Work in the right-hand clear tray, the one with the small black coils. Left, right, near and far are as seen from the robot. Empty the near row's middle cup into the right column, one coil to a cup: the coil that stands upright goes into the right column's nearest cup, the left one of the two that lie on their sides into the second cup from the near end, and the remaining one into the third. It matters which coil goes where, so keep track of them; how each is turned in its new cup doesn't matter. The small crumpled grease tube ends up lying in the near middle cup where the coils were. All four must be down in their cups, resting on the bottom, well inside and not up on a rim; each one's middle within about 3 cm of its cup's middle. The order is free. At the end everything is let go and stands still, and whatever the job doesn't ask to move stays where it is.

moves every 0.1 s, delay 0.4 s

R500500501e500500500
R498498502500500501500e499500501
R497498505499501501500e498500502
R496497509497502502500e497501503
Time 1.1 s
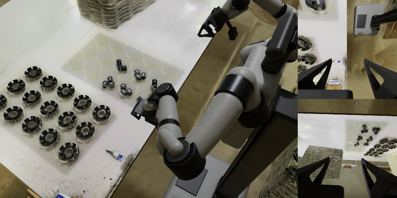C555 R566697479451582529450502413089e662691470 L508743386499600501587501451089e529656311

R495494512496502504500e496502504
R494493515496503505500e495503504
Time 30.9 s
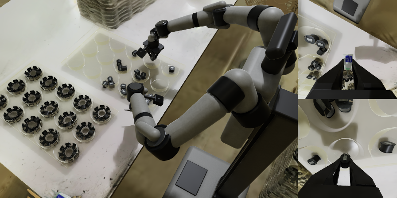C555 R513770507502600499430501572023e585677478 L496761413499600499492499400021e517676332

R498503499500499501528 L506503509
R498502499500499501528 L502503501
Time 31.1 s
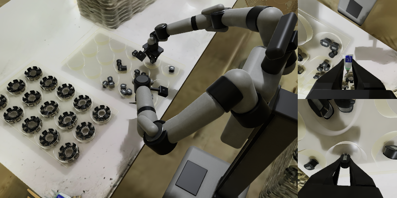C555 R513775505502600499430502571023e583680476 L501761423499600500497500400021e516680338

R499501499500499500525 L501503497
R499500500500500500506 L500503496
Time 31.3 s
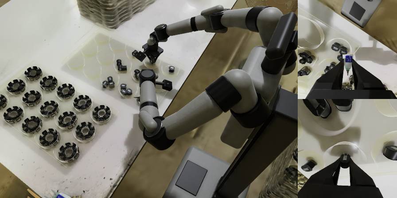C555 R513776506501600499430502571023e582681476 L507760432500600501499501400021e516683343

R498499500 L500503497
L500503497
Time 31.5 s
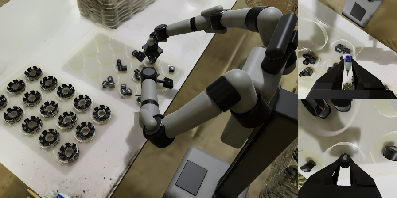C555 R512777506501600499430501571034e582681475 L508760434500600502499502400021e516684345

L500503498
L500502498
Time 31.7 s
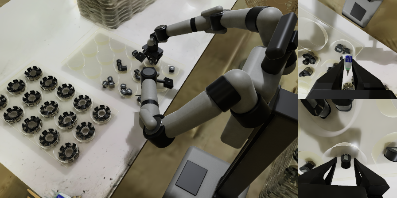C555 R512777506501600499430501571049e582682475 L508760434500600501499501400021e516684345

hold
hold
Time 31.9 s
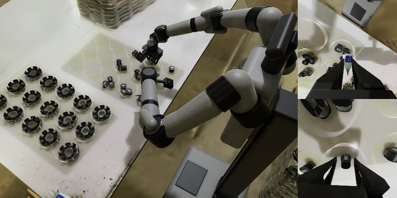C555 R512777506501600499430501571049e582682475 L508761434500600501499501400021e516684345

hold
R500488500 L507500514499498500490
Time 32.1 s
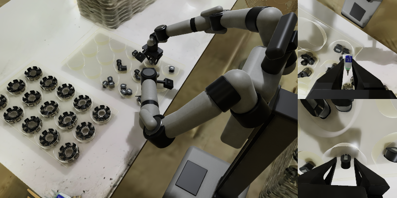C555 R512777506501600499430501571049e582682475 L508761433500600500500500400021e516684345

R500477500 L514500528499496500490
R502455503500498500500 L524499544501495500490
R507441511501498500500 L529497550502494499490
R518440525501496500500 L527498549501493499490e507505545
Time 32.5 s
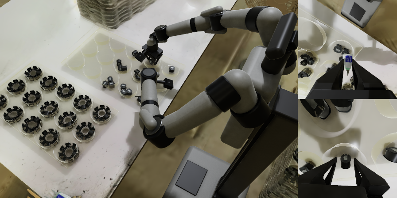C555 R512777506501600499430501571049e582682475 L508761433500600500500500400021e516684345

R527446535501494500500 L526499548501493500490e509501547
R533461537501494499500 L522497542501495500490
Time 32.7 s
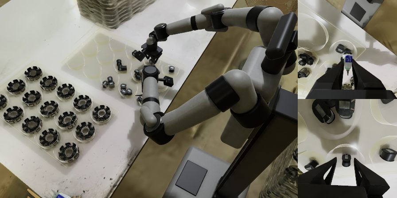C555 R511772504500600498428501569049e584678477 L509762439500600498505498400021e516687351

R535471536501496499500 L518492540503497500490
R526480524500496499500 L512495528
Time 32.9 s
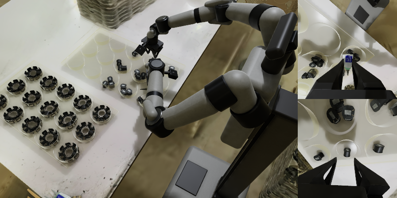C555 R512760506500600498426501567049e588671480 L514762448500600498511498401021e518689359

R519485517 L508496521501498500490e506493521
R508492507 L504498511e502492512
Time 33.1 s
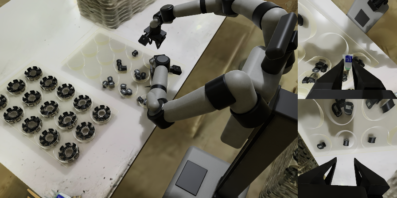C555 R516750513499600499423500563049e594665482 L520764455501600497515497401021e519690367

R504497502 L500496506
R502500499 L499496504
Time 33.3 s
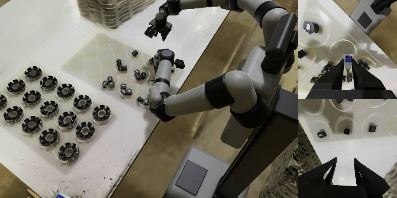C555 R522746519500600500421500562049e598661484 L523763461501600498516498401021e521691372

L500497503
L500497503
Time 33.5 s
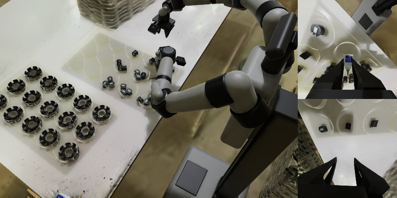C555 R526743523500600500420500560049e601659484 L524763465501600498518498402021e522690376

L500497503
L499498502
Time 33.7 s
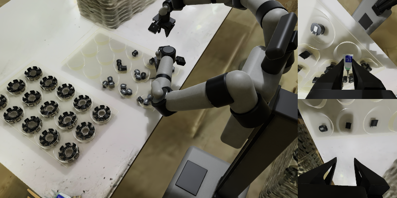C555 R526743523500600500420500560049e601659485 L524763465501600498519498402021e522690377

L500499502
hold
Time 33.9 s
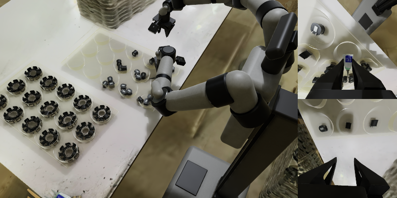C555 R526743523500600500420500560049e601659485 L524763465501600498519498402021e522690377

hold
hold
